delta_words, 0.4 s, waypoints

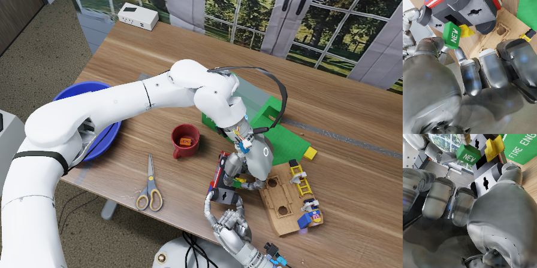R 70 887 268, 10 -14 99, 90 43 -3, 67, tips -66 -124 235, -63 -206 236, -23 -142 136, -2 -144 133, 17 -151 126. L 91 836 286, -36 93 -1, 93 36 -1, 21, tips -76 148 218, -76 178 219, -45 148 126, -24 150 123, -4 157 116. Camera 1034, 0 89 46, 100 0 0

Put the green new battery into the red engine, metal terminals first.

R right 0 tipaway 0 close 43t500500500i500500500 L left 6 down 12 away 6 tipaway 0 close 21t500499500i500499500l500500500
